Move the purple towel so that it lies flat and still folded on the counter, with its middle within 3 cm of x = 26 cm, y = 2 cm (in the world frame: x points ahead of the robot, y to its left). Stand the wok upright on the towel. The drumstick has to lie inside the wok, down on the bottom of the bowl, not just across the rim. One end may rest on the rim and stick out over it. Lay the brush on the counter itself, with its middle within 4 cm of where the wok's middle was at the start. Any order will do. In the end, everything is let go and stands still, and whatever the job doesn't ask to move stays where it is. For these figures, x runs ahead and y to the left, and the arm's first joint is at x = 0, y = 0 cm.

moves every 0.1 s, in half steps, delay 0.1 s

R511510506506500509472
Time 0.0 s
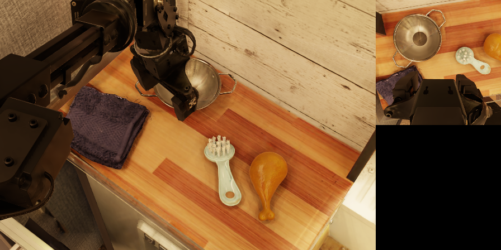C557 R497634347513599505432505573056

R527514515511498516472
R540522519514502524483
R548528520515504526500
R539516515511504514500
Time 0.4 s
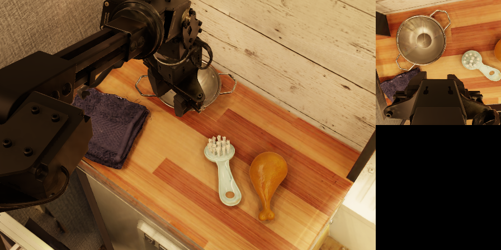C557 R498637348501599511431493572029

R535514514508504513500
R530512519511500514500
R531512517511500514500
R528512509508500511500
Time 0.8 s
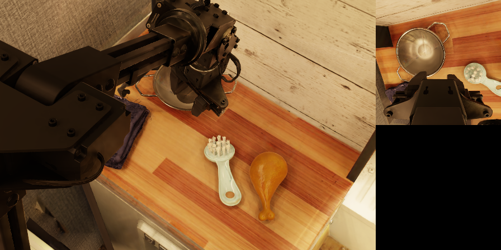C557 R504641352487597518434478572029

R524508510508500509500
R520506509505500507500
R520504509505500507500
R520504509505500507500
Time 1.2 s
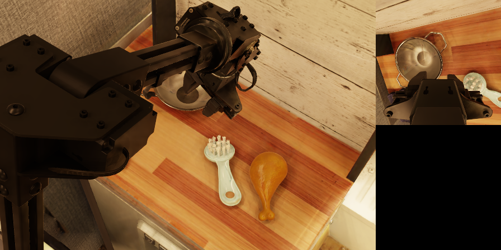C557 R507644354482595523436470571029

R520504509505500507500
R516502507505500505500
R511500504
R508496501
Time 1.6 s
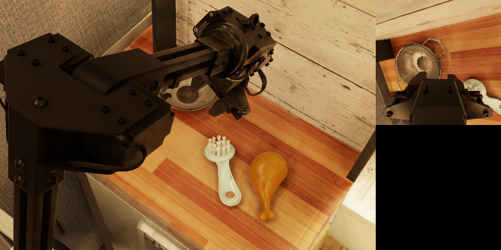C557 R509645355478594526438466571029

R507496503
R507496503
R505496503
hold
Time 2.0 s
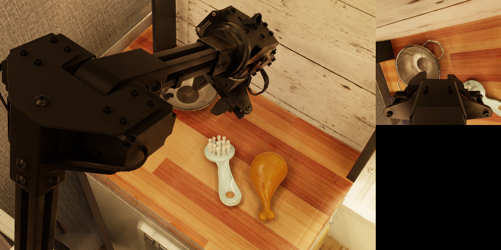C557 R510645355478594526438466570029

hold
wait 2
R496512501
R492524503
R489534506
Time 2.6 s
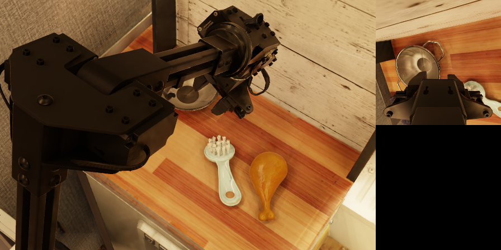C557 R510645355477594526438465570029

R485536509
R487530506
R487526504
R488520502
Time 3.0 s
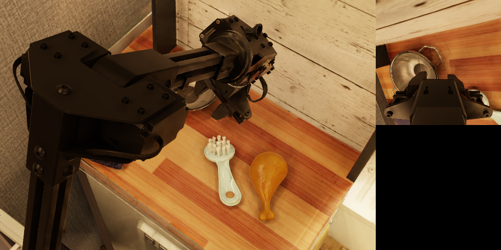C557 R510650357478594527439465571029

R490516500
R490510500500498500471
R491506497498498500471
R492504499498498500484
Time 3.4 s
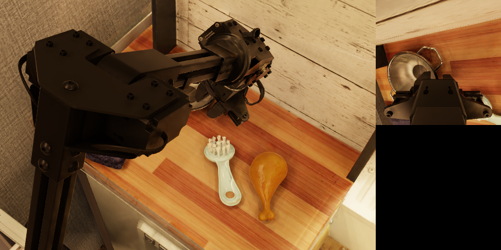C557 R509652357477593528439464571011

R491506497498498498494
R492506499498498498494
R494504499500500500494
R494488499
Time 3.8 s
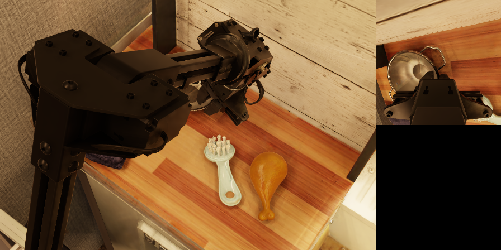C557 R509652357478593528439464570007

R495472497
R498460498
R500452502
R505462503
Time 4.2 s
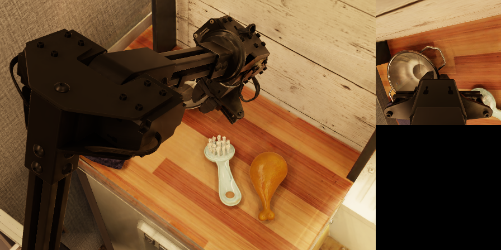C557 R507651357476593527439464570007

R505478503
R507486503
R507486503
R505488503
R507486503
